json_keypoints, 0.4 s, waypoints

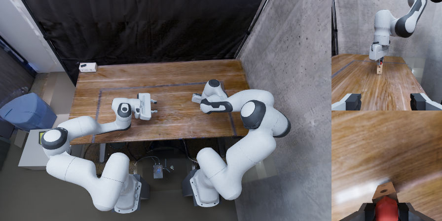R 517 -324 78, 2 2 -100, -33 -94 -3, 23. L 479 39 167, 0 -97 -26, -100 -1 6, 56. Camera -108 5 1221, 46 -3 -89, -7 -100 0
{"right": {"points": [514.6, -327.2, 197.6, 523.6, -304.3, 78.2, 509.6, -344.6, 77.1]}, "left": {"points": [479.7, 155.0, 197.8, 441.3, 38.5, 169.4, 517.7, 39.6, 164.8]}}

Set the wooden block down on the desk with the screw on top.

{"right": {"points": [515.5, -325.6, 189.7, 523.2, -309.6, 70.0, 513.4, -339.1, 69.5]}, "left": {"points": [479.7, 155.0, 197.8, 441.2, 38.5, 169.4, 517.8, 39.6, 164.8]}}
